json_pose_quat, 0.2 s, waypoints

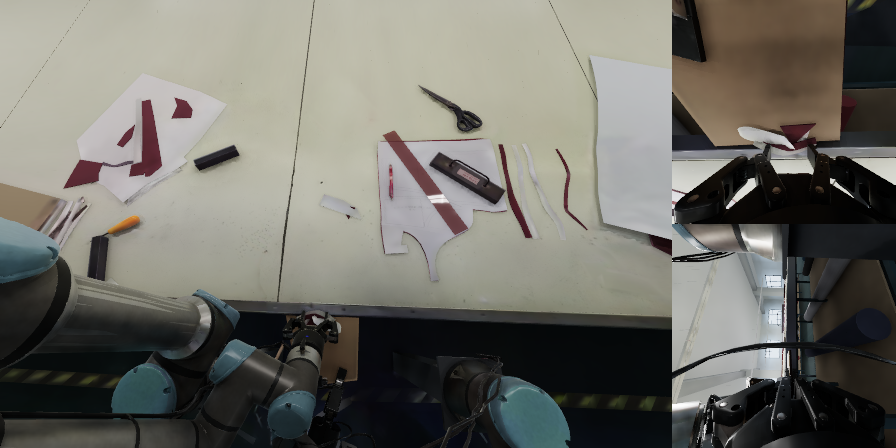R 30 -17 -6, 96 -29 0, 0 -1 -100, 5. L 171 63 8, 58 -2 -82, 3 100 0, 61. Camera 122 -10 794, 39 3 -92, 4 -100 -1
{"right": {"position": [0.030, -0.017, -0.006], "rotation": [0.419, -0.422, 0.567, -0.570], "gripper": 0.005}, "left": {"position": [0.171, 0.063, 0.008], "rotation": [0.302, 0.014, 0.953, -0.005], "gripper": 0.061}}

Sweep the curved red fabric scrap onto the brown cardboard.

{"right": {"gripper": 0.000}, "left": {"position": [0.161, 0.065, 0.006], "rotation": [0.277, 0.014, 0.961, -0.004], "gripper": 0.060}}
